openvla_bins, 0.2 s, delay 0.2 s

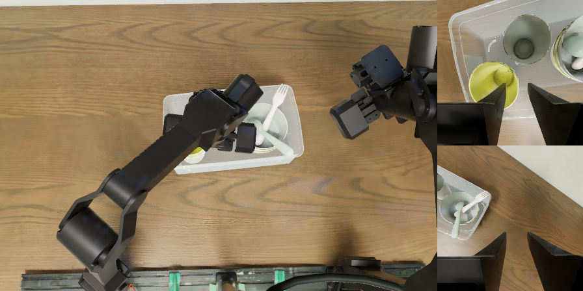R 277 -98 680, -6 -23 97, 84 -54 -8, 29. L -26 -15 812, -11 10 99, 99 11 10, 30. Camera 888, 1 -32 -95

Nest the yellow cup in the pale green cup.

128 128 128 128 128 128 88 103 118 109 128 128 128 89
